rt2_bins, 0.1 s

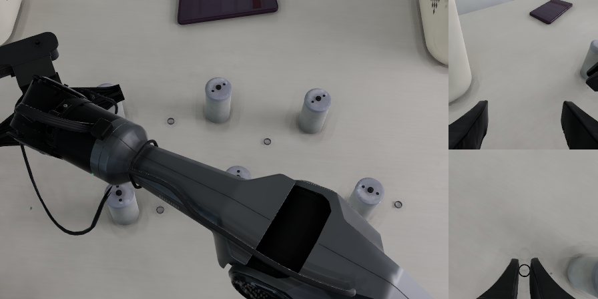R 382 187 59, 51 21 -83, 40 -91 2, 12. L 388 317 101, 65 -64 -41, -70 -71 0, 61. Camera -2 -6 701, 46 -3 -89, -1 -100 3

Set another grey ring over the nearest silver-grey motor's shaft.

0 130 119 138 126 129 151 228 128 122 127 128 128 125 95
